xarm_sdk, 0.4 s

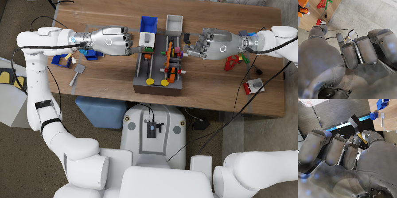R 428 -68 435, 47 69 -55, 25 -71 -66, 3, tips -54 -154 231, -53 -164 231, -29 -143 139, -8 -144 134, 11 -149 126. L 415 108 423, 49 -54 -69, 8 -76 65, 25, tips -64 149 220, -62 183 221, -33 153 124, -12 156 120, 8 161 112. Camera 107 43 1037, 20 2 -98, 8 -100 0
right.set_servo_cartesian([428.1, -68.5, 435.1, -129.7, -30.2, -11.9])
right.set_gripper_position(29)
right.move_thumb(-53.8, -154.2, 230.7)
right.move_index(-52.7, -163.9, 230.9)
right.move_middle(-29.1, -142.9, 139.1)
right.move_ring(-8.3, -143.5, 134.2)
right.move_little(11.3, -148.8, 126.0)
left.set_servo_cartesian([415.3, 108.1, 422.9, 136.9, -19.2, 22.9])
left.set_gripper_position(228)
left.move_thumb(-63.9, 148.8, 219.9)
left.move_index(-62.2, 183.4, 221.0)
left.move_middle(-32.9, 153.4, 123.6)
left.move_ring(-11.7, 155.8, 120.0)
left.move_little(8.2, 161.3, 112.3)

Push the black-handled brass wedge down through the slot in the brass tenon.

right.set_servo_cartesian([429.1, -71.2, 434.5, -124.2, -15.3, -21.0])
right.set_gripper_position(0)
right.move_little(11.3, -148.9, 126.0)
left.set_servo_cartesian([394.1, 77.0, 399.7, 125.4, -35.9, 25.7])
left.set_gripper_position(286)
left.move_thumb(-64.9, 147.0, 220.4)
left.move_index(-63.2, 185.6, 221.5)
left.move_ring(-11.7, 156.0, 119.8)
